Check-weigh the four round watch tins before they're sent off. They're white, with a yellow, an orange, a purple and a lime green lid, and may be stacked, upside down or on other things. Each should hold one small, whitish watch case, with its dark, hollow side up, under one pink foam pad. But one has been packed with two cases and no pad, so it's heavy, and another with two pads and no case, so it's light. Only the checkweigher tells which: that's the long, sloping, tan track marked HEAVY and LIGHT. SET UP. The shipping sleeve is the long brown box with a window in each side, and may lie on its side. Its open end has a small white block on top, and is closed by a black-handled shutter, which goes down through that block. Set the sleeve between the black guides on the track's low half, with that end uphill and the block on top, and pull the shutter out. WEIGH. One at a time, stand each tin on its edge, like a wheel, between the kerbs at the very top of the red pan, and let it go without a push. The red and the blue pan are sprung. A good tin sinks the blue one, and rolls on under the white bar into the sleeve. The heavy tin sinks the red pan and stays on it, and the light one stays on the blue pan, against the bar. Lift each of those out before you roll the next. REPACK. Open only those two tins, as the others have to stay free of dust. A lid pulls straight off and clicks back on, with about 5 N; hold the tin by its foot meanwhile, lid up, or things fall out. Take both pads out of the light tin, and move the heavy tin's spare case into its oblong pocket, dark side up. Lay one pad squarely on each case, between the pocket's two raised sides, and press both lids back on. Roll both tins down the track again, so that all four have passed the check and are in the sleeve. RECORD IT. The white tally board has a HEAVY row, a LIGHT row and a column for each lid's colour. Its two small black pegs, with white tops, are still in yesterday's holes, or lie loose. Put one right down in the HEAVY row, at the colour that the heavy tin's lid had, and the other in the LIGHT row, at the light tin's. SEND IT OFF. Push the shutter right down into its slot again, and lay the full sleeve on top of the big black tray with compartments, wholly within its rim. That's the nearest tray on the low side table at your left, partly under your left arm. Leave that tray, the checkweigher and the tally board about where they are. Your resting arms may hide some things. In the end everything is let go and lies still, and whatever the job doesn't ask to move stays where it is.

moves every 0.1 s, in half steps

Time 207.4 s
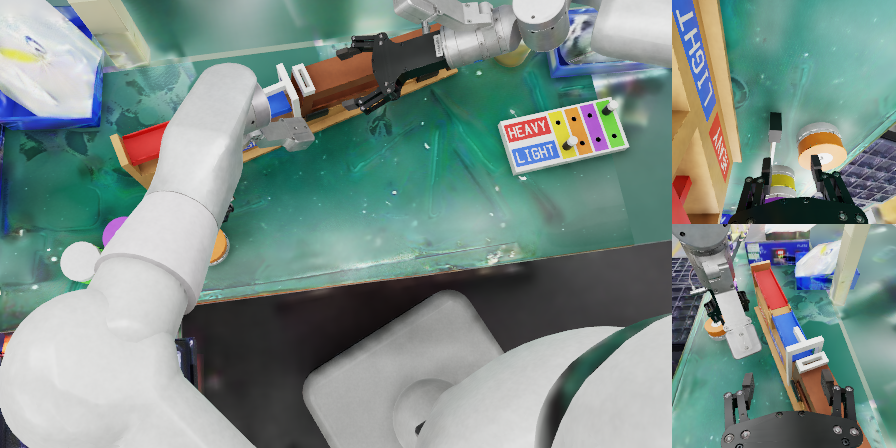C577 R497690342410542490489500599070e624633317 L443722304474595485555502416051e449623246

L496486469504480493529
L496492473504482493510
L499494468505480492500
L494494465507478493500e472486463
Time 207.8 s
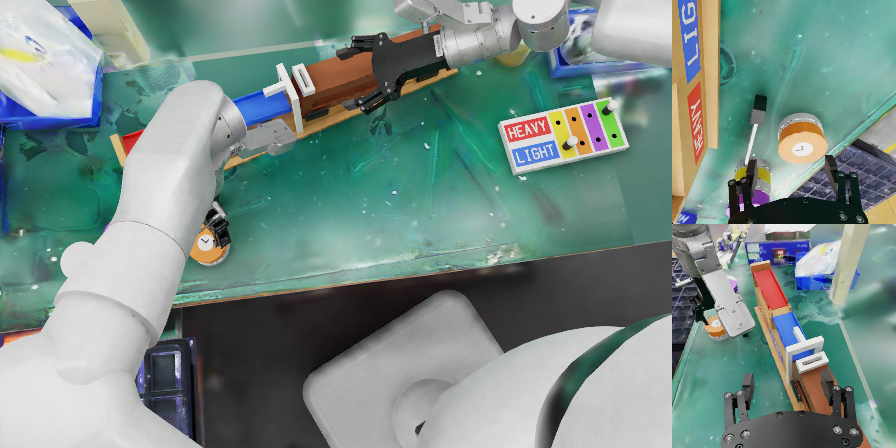C577 R497690342410542490489500599070e624633317 L443721297482597485567501426070e442621239

L500496478505486496500e487484480
L494502484501490498500
L497510486502490497500
L499514487502490497500
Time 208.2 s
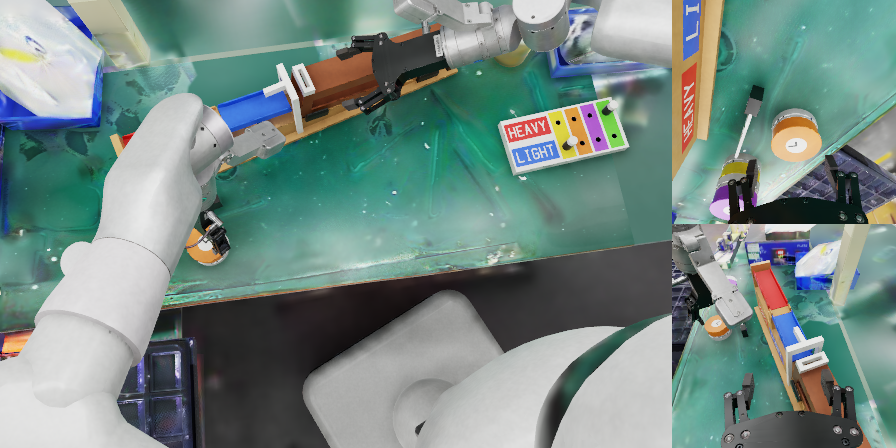C577 R497690342410542490489500599070e624633317 L442721294484598487573502431070e440621235

L502512487501490496500
L502512487501490496500
L500512488502490497500
L503512488502490497500e494498491
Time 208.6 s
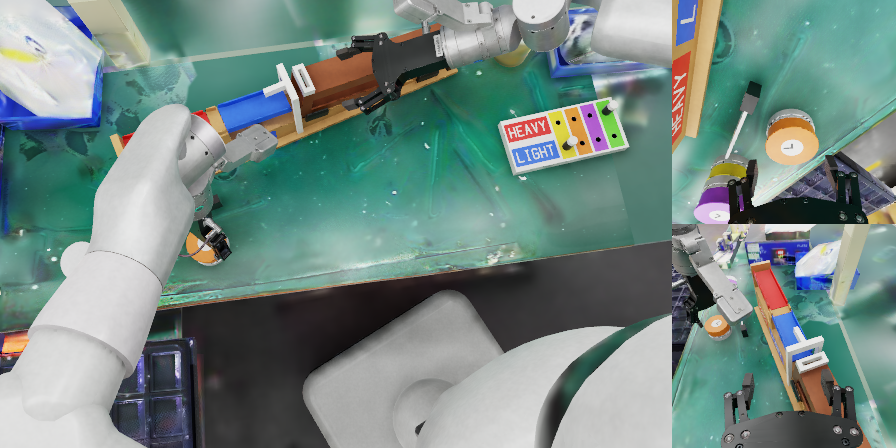C577 R497690342410542490489500599070e624633317 L442724292488598487578501437070e438623233

L503506492501494496500e499492497
L497500498
hold
hold
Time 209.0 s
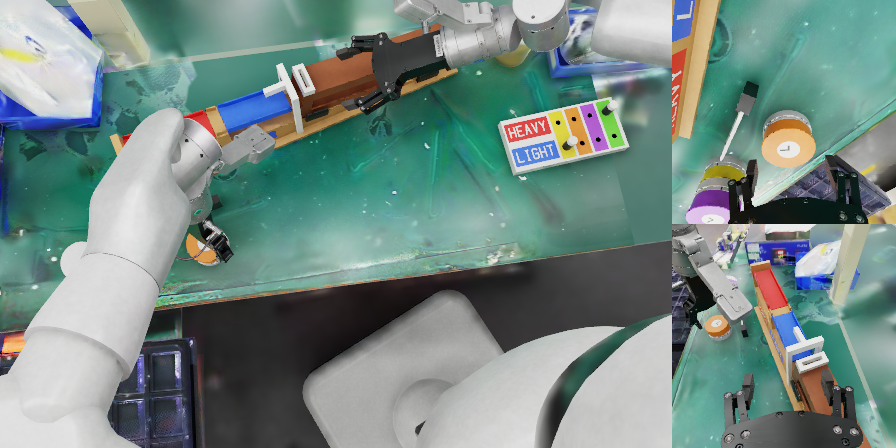C577 R497690342410542490489500599070e624633317 L442724291489599487579500438070e438622233

hold
L498514499
L497526498
L498534496
L501532498
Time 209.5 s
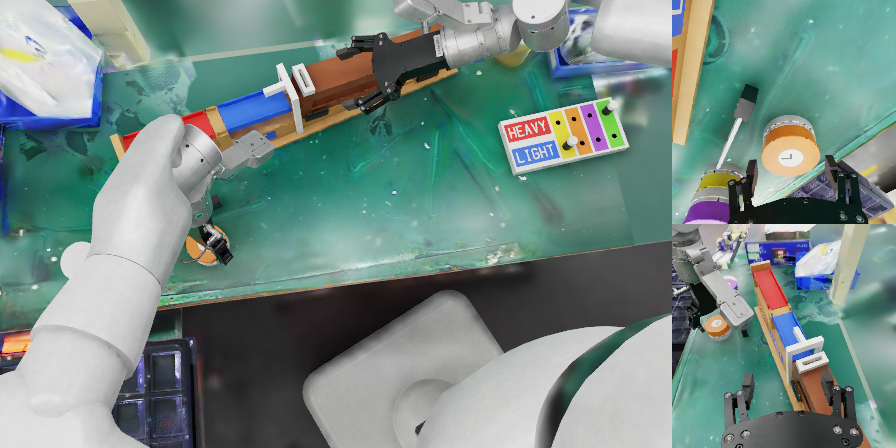C577 R497690342410542490489500599070e624633317 L441729291489599487579500438070e438624233

L502526501
L502520501e508498513
L502516501e508494513
L496512499
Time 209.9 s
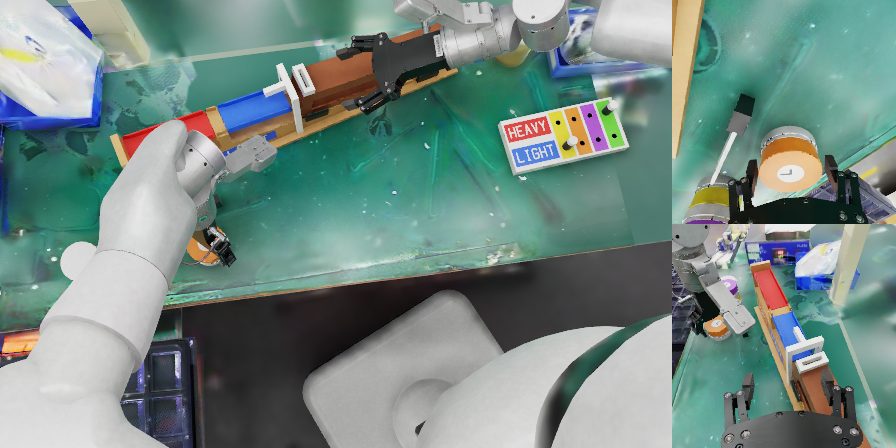C577 R497690342410542490489500599070e624633317 L442733291490599487578500438070e439626235

L497512501
L501514498
L501516498
L503510499500502500480
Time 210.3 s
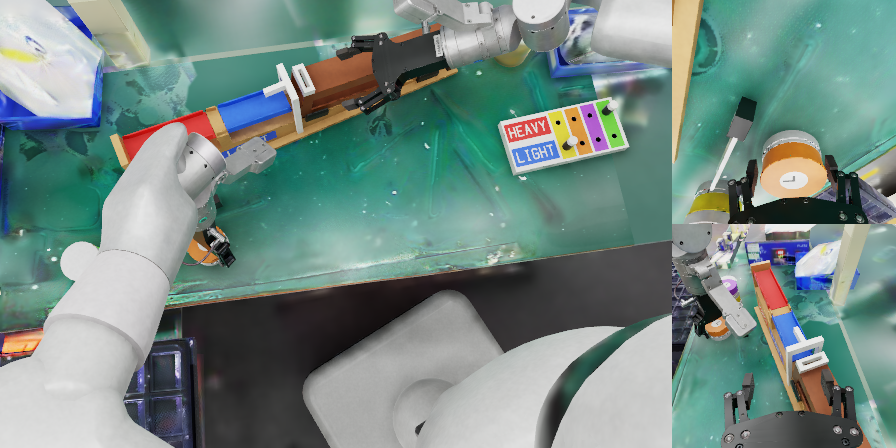C577 R497690342410542490489500599070e624633317 L441735291489599487578500438067e439627236

L503504499500502500480
L501502498499500502487
L501502498499500502490
L501502498500500500490
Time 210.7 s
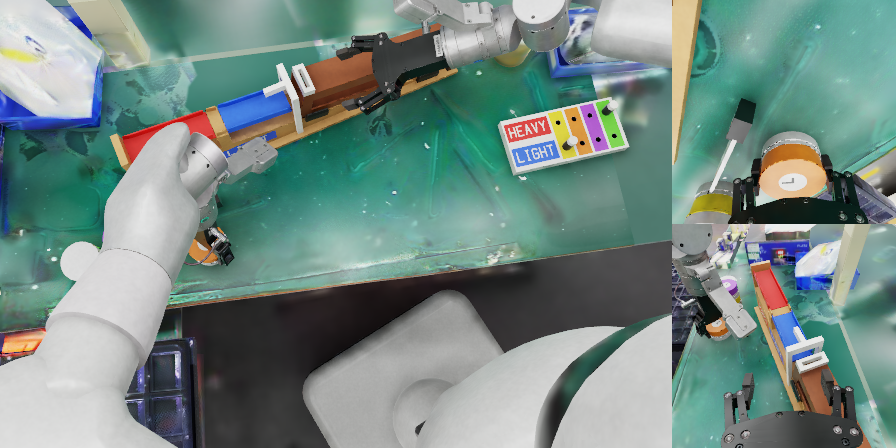C577 R497690342410542490489500599070e624633317 L441735291489598487578501438061e439627236

L501502498500500500490
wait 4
L501496498
L501488498
L500476500
L499468502
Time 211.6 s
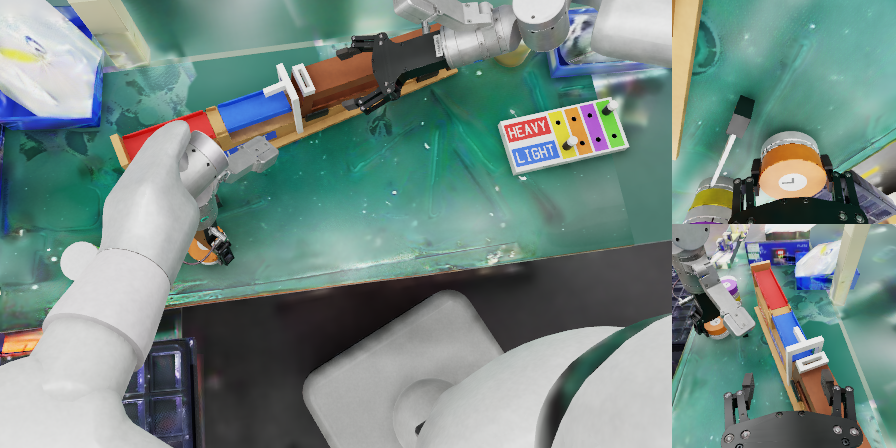C577 R497690342410542490489500599070e624633317 L442732291489598487578501437061e438625234

L498458503517492499490
L497452505532486499490
L496446507537484498490e454490410
L500448512535484497490e465494415
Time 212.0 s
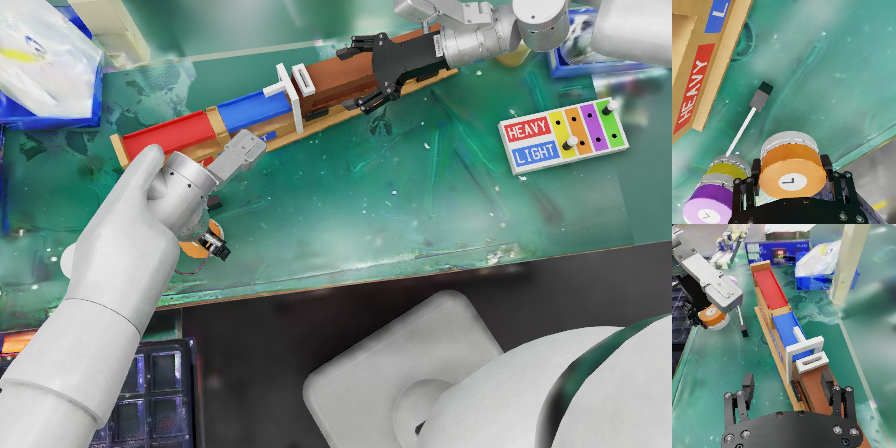C577 R497690342410542490489500599070e624633317 L441723293489599506583513446061e431624221

L493446514537484498490
L493448514537484498490
L495454511535484497490
L497452515537484498490e488504430
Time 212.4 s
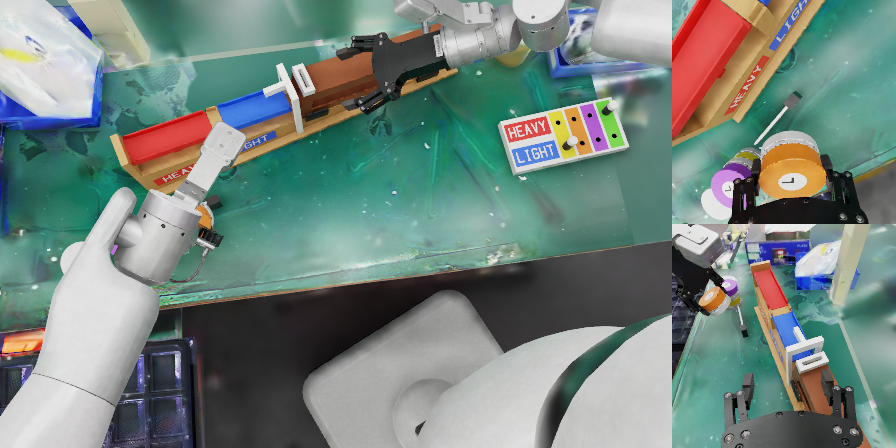C577 R497690342410542490489500599070e624633317 L439713296488594532589525461061e427627205

L495452516537484498490e492498435
L490452515536486500490
L488454518536484500490
L490456520534484499490
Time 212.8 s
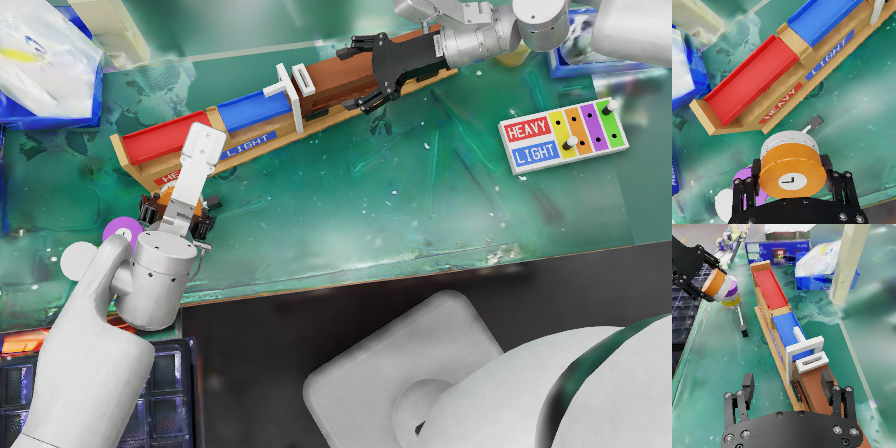C577 R497690342410542490489500599070e624633317 L437703301483582554592533479061e426628193

L487460523535484497490
L485462526537484498490
L481472528534484499490
L481480533534486499490
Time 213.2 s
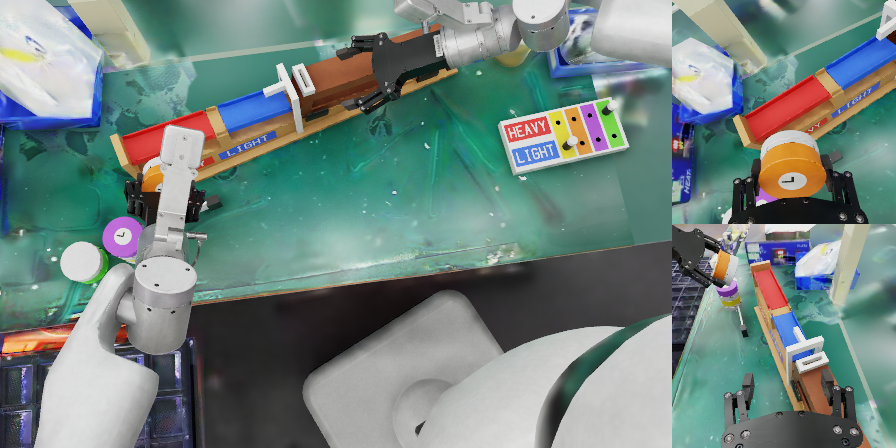C577 R497690342410542490489500599070e624633317 L434696307477565572594535499061e426631188

L478490538536486500490
L476498540534484499490
L476502540533484497490
L478498538534484499490
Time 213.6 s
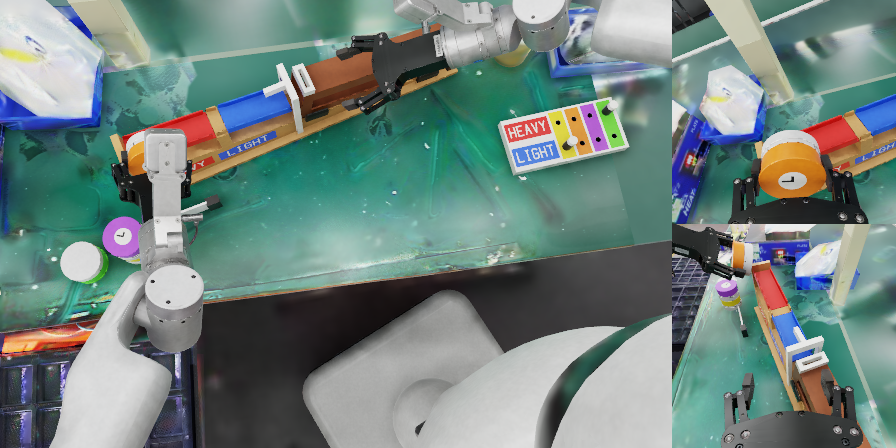C577 R497690342410542490489500599070e624633317 L429693316468544584593531519061e426636190

L486500522519490500490e502532511
L491506521517492499490e503532514
L485502526523490498490
L486508525520492499490
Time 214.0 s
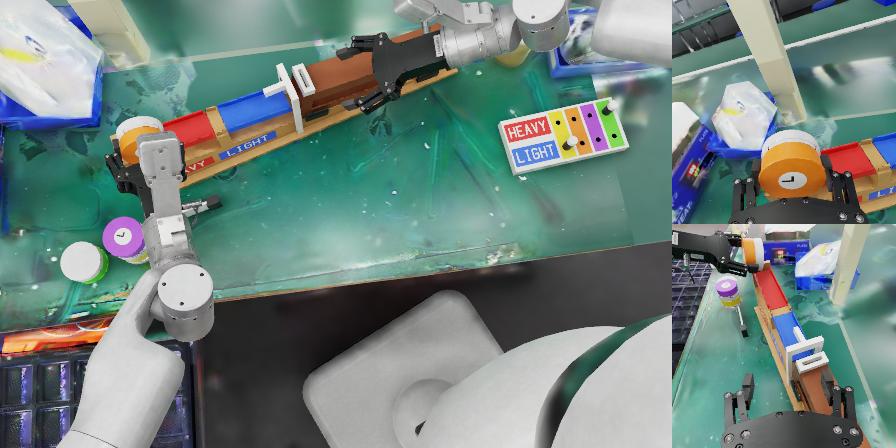C577 R497690342410542490489500599070e624633317 L426693321462531587592527530061e427642194

L491512518516492501490
L494514513513494499490
L498514511510496499490
L493510510509494501490
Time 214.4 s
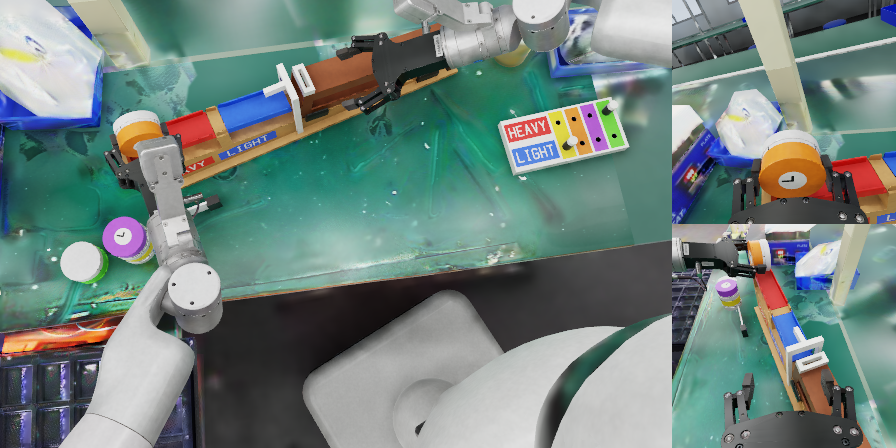C577 R497690342410542490489500599070e624633317 L425695324458522588590524536061e428646198

L495512511510496499490
L496512509510496499490
L496510507507496500490
L499506504
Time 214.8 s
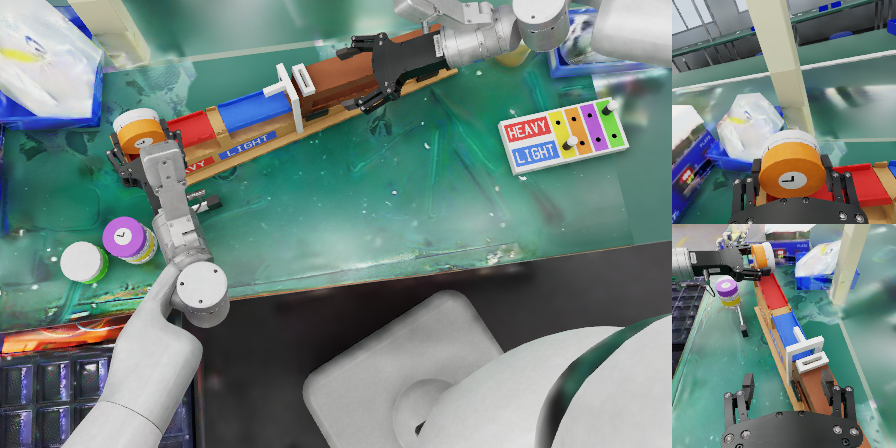C577 R497690342410542490489500599070e624633317 L424697325456517588589521540061e429649200

hold
hold
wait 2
L501504498
L504510498
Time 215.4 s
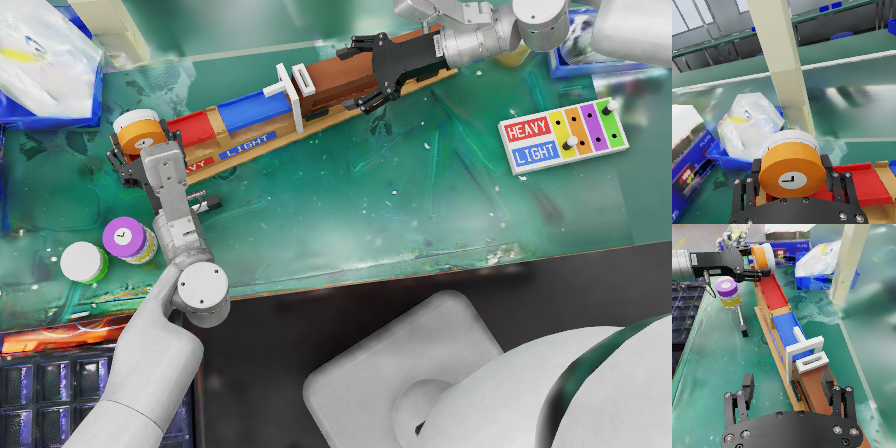C577 R497690342410542490489500599070e624633317 L424697325456517588589521540061e429650201

L503514499
L500516500
L500514500
L501514498
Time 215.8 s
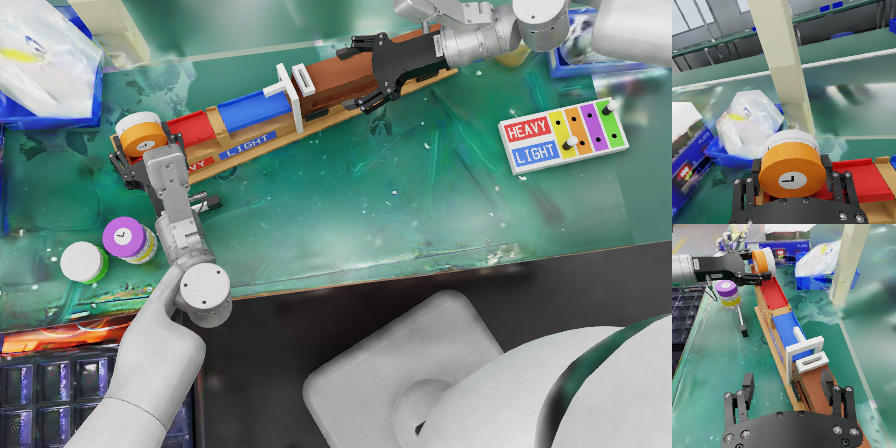C577 R497690342410542490489500599070e624633317 L424700325456516588589521541061e429651201

L503514499
L501512498
L503506499
hold
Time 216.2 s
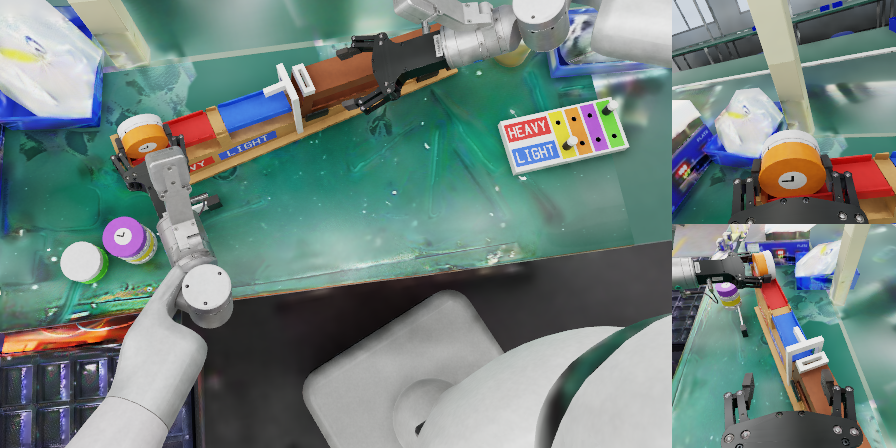C577 R497690342410542490489500599070e624633317 L424701325456517588589521541061e429652202

hold
L502502501500500500514
L502502501500500500510
L500502500500500500508
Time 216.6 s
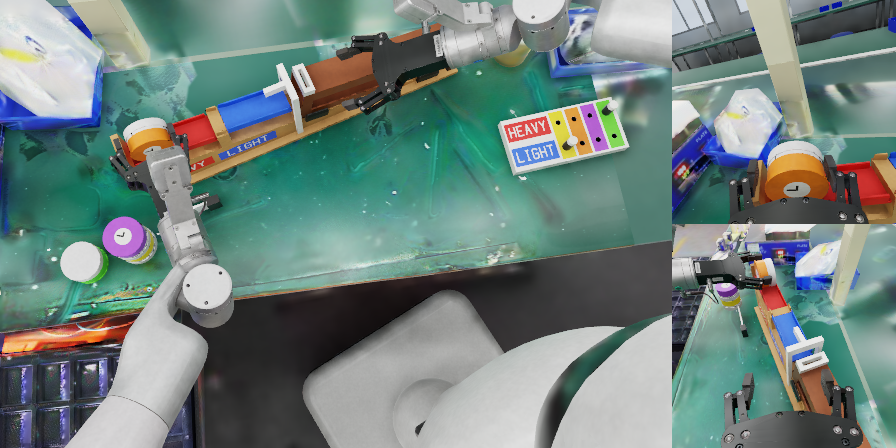C577 R497690342410542490489500599070e624633317 L424701325456516588589521540069e429652202

hold
hold
hold
hold
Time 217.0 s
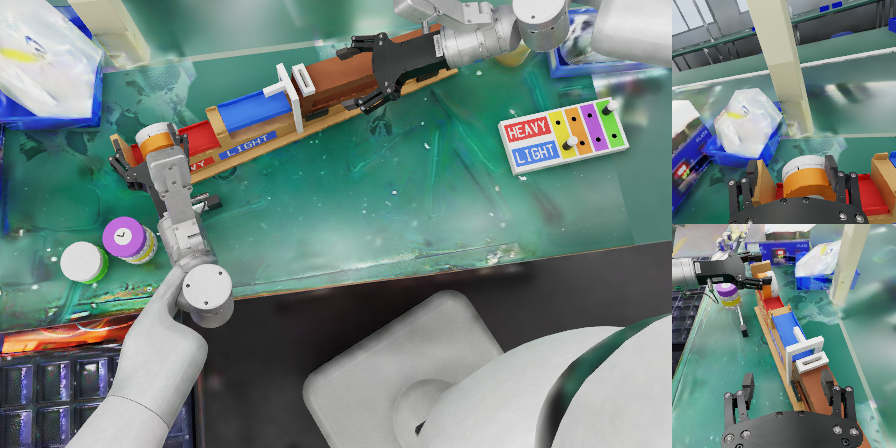C577 R497690342410542490489500599070e624633317 L424701325456516588589521540070e429652202

L503498492
L507494486
L510488473
L514484468
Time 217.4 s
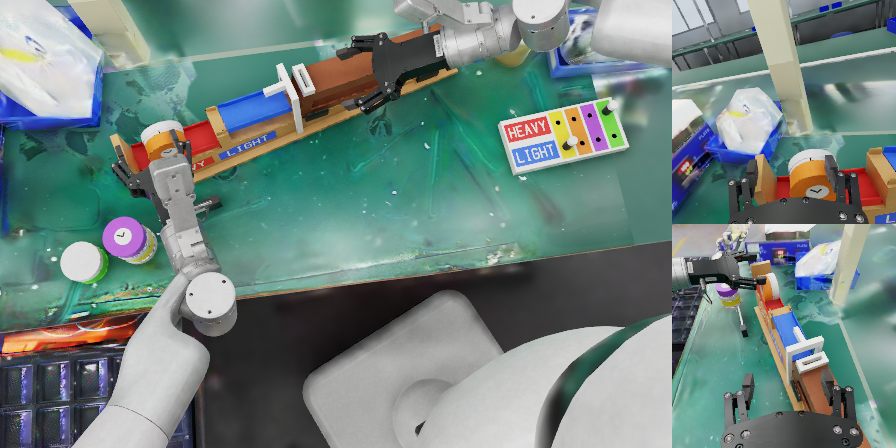C577 R497690342410542490489500599070e624633317 L426700322456517588589521540070e429651199

L517478459
L521474454
L517478463492514495500
L512484474483526489500
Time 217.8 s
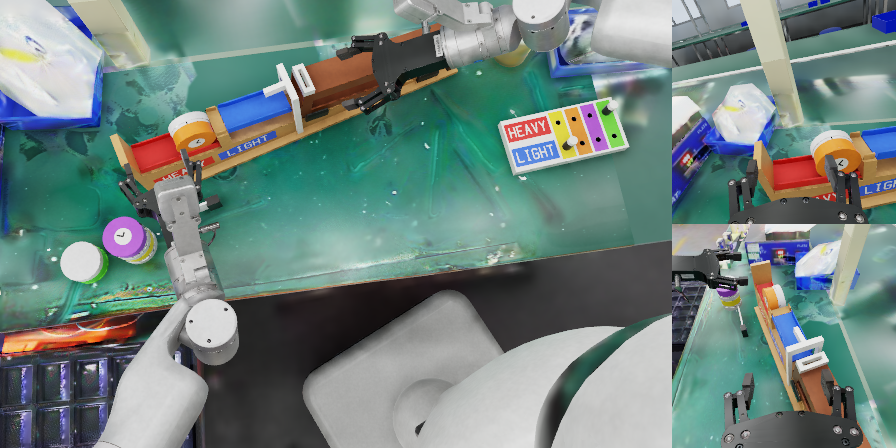C577 R497690342410542490489500599070e624633317 L431697314463523590592520533070e428646190

L500480478482528488500
L503480481483528486500
L502476482484528487500e506472444
L502474482484528487500
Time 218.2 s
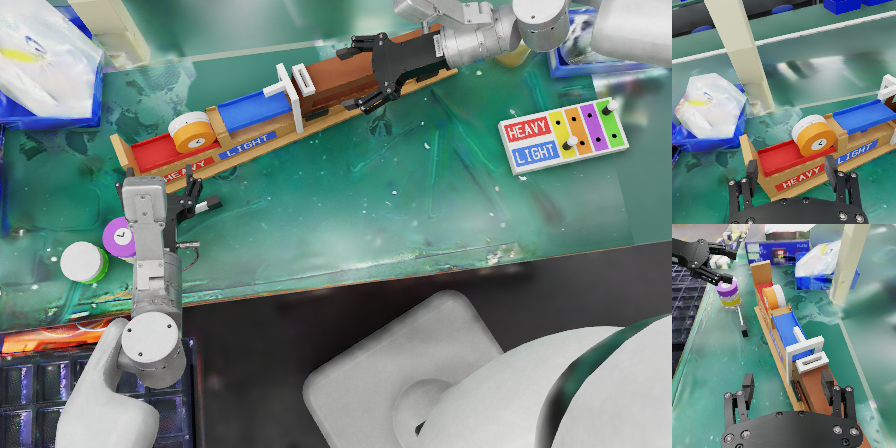C577 R497690342410542490489500599070e624633317 L433695310487538591599513508070e428639178

L498482489490516493500
L495482490492516495500
L507484486486526488500
L497478483482526488500
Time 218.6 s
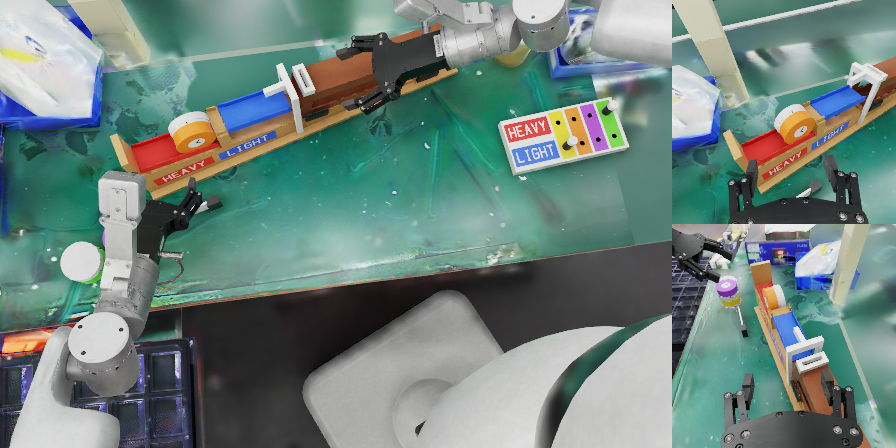C577 R497690342410542490489500599070e624633317 L435694306506549587599505490070e428636174

L500476486482528488500
L496478495493516493500
L492484502
L501494503
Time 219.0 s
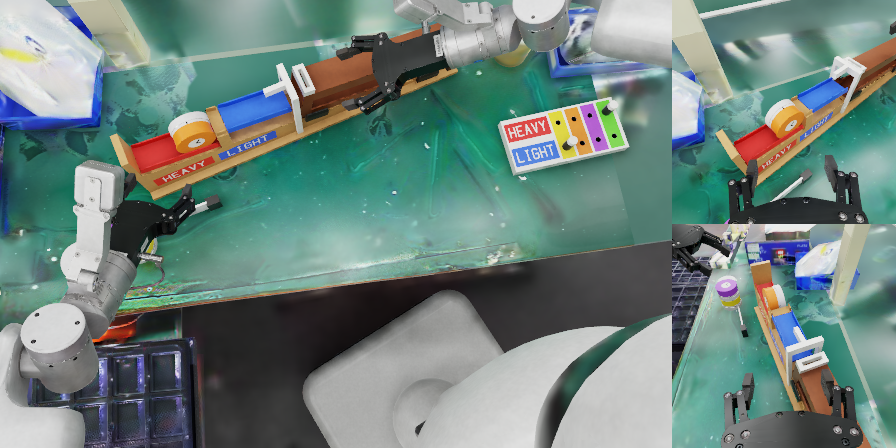C577 R497690342410542490489500599070e624633317 L434692305516553583598500481070e428634174

L501494503
L502494501
L502494501
L501494503
L500496500
hold
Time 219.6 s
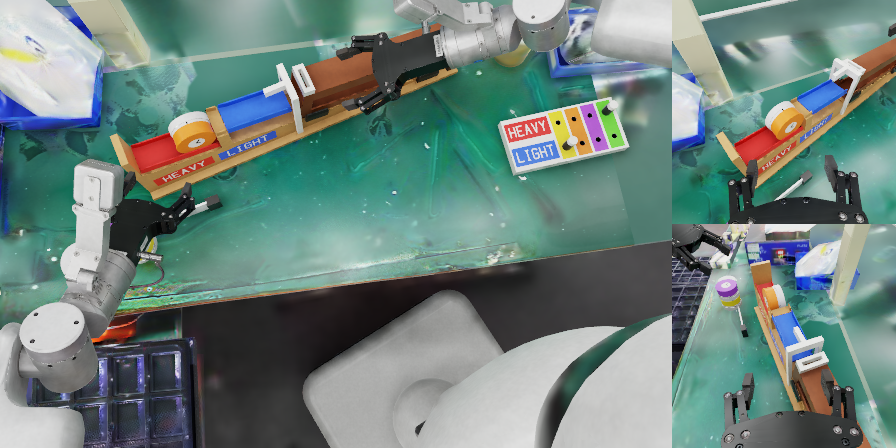C577 R497690342410542490489500599070e624633317 L434691305516553583598500481070e428634175

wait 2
L501502513496512507500
L501502527491526513500
L499500538490530515494
L498500537490528515494
